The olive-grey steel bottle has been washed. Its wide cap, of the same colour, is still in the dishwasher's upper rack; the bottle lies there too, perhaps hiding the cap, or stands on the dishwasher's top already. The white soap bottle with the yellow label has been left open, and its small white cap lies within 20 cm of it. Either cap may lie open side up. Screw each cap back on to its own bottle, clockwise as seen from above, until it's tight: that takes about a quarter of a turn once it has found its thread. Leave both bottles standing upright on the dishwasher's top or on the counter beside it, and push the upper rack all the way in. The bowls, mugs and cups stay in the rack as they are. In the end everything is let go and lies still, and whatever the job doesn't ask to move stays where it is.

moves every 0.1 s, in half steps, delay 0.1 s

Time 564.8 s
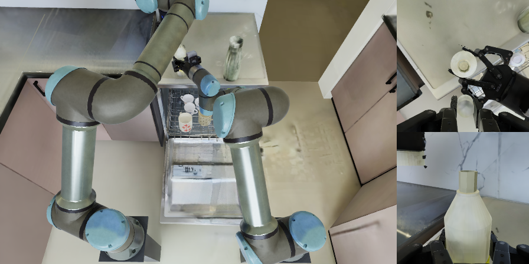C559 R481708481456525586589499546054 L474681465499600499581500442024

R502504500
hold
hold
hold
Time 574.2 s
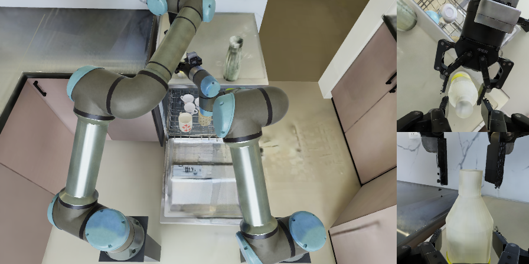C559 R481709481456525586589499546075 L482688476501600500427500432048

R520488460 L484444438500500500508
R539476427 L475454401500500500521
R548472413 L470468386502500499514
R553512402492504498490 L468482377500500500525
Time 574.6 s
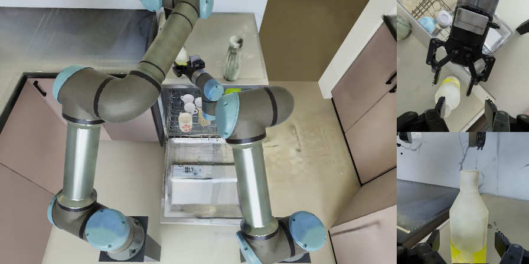C559 R485708472456527586589500546077 L479680464500600499427500432063

R552552404484510498490 L471482384500500498514
R549596409474516496477 L480486413500500500517
R548606413474518496487 L485490435502500499505
R544616414473518493475 L493492471
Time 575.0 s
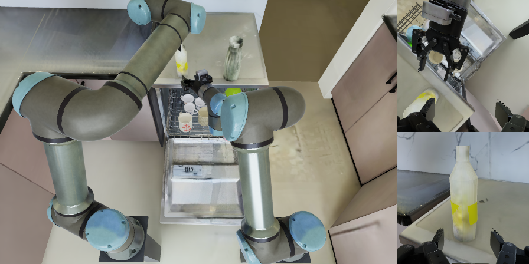C559 R494718455462536585591503540060 L474678445501600499427500432085

R546616413473518493487 L495496486
R546620413473518493475
R546620414473518493486
R546620413473520493489
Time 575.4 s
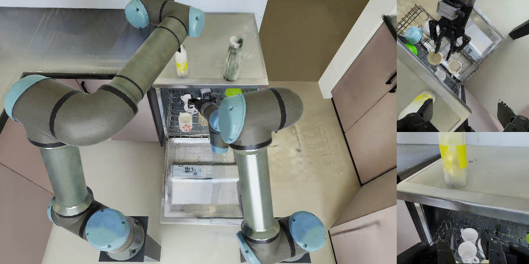C559 R503739439473552581596505529035 L474677442501600500427501432087

R546620413473520493500
R546622413473522493500
R546620414475520494500
R546620413475522492500
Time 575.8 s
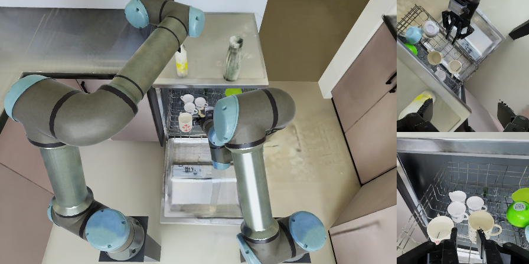C559 R511760424485566574599504516029 L474677442501600500427501432087

R546620413475522492500
R540610428477520492500
R534602445479518493500
R523582483489510495500
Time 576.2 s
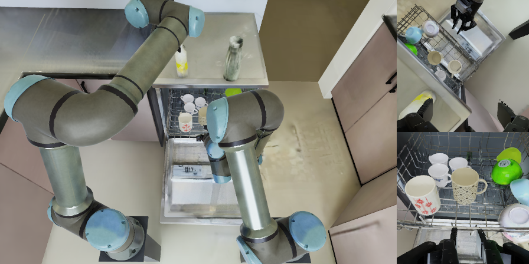C559 R519781410497577564600501503029 L473677442501600500427501432087

R512570511495506497500
R505552536
R501544537
R503524523
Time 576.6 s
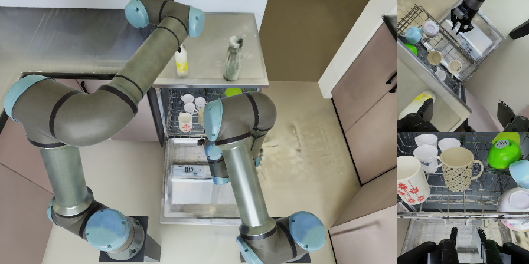C559 R521793411501579561600499499029 L473677442501600500427501432087

R500510508
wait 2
R501500513502500500500
R500500527506500501500
R501500539506500501500
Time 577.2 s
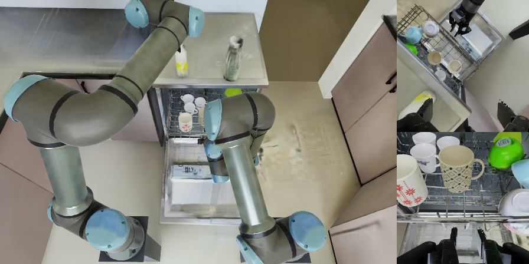C559 R521795415501579562600500499029 L473677442501600500427501432087

R501502539506500499500
R501500539
R501502539504500499500
R502500560512500501500
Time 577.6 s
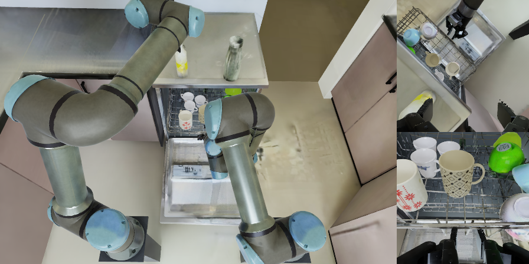C559 R521795421501577564600500499029 L473677442501600500427501432087

R503500581520500501500
R502500599525500500500
R502502601523500499500
R501502605523500499500
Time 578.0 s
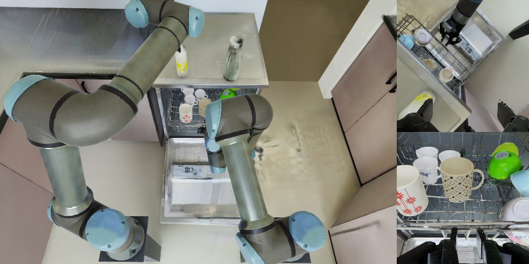C559 R521795436501569573600500499029 L473677442501600500427501432087

R501502603523500499500
R501500595521500499500
R502500583518500500500
R502500568510500500500
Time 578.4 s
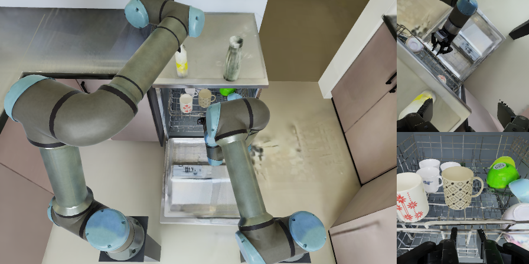C559 R521796453501558581600500499029 L473677442501600500427501432087

R502500560
R503502554
R501502554
R502502550
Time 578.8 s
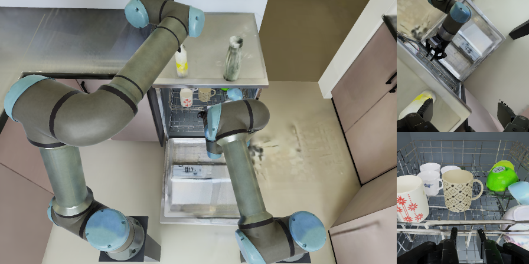C559 R521795464501556583600500499029 L473677442501600500427501432087

R501500546
R501500529
R502500519
R501502511
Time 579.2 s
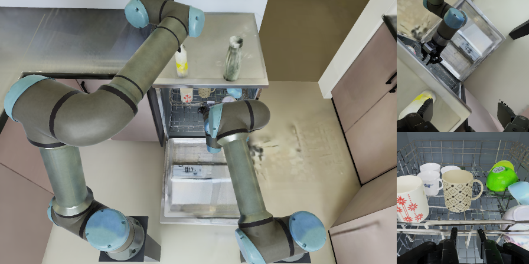C559 R521795471501556583600500499029 L473677442501600500427501432087

R501502511
R501502511
R501502511
R500502508
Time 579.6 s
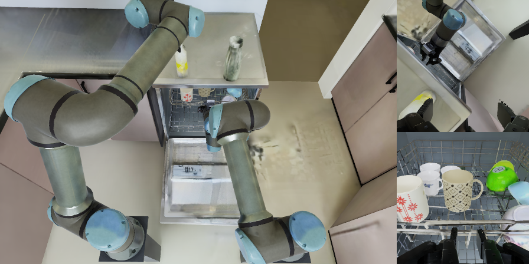C559 R521795473501556583600500499029 L473677442501600500427501432087

R501502504
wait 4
R500500502
R500500502
hold
hold
hold
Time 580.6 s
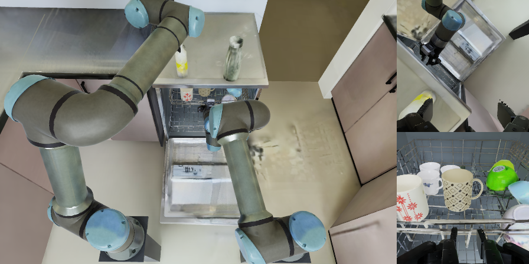C559 R521796474501556583600500499029 L473677442501600500427501432087

hold
R500498482
R499498463
R499490419
R497480394
R498472399500500500518
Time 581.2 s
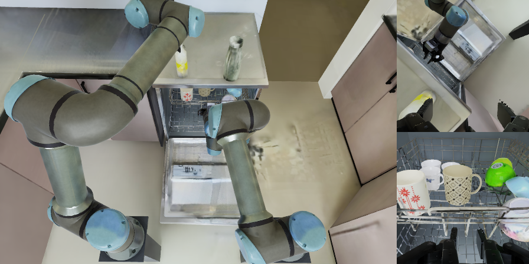C559 R521796465501556583600500499029 L473677442501600500427501432087

R496468425500500500518
R497460444502500500534
R498454442502500500522
R499452444502500500533
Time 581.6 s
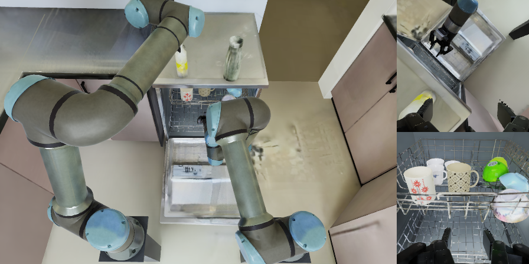C559 R521791451501556583600500500054 L473677442501600500427501432087

R497452446500500500521
R498462458500500500522
R497470468500500500511
R499484487502500500506
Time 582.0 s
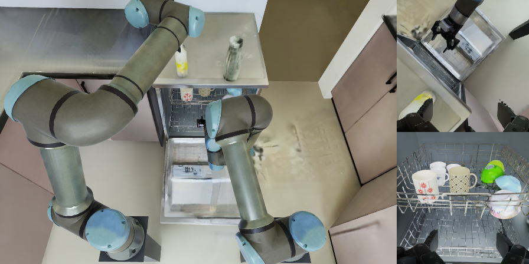C559 R521784442501557583600500500084 L473677442501600500427501432087

R498490493
R500496502
hold
hold
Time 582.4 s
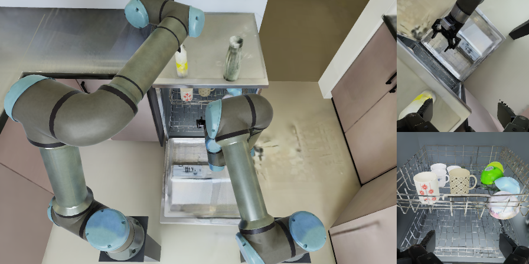C559 R521782441500556583600500500087 L473677442501600500427501432087

hold
hold
hold
hold
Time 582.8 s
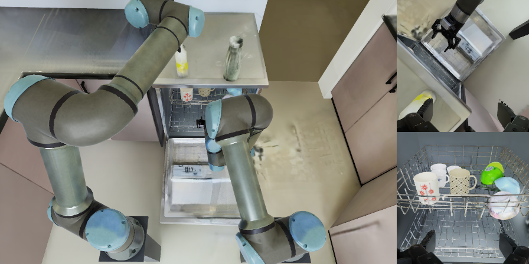C559 R521782441500556583600500500087 L473677442501600500427501432087

hold
hold
hold
hold
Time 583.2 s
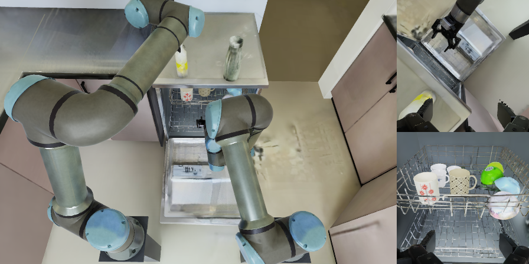C559 R521782441500556583600500500087 L473677442501600500427501432087

hold
hold
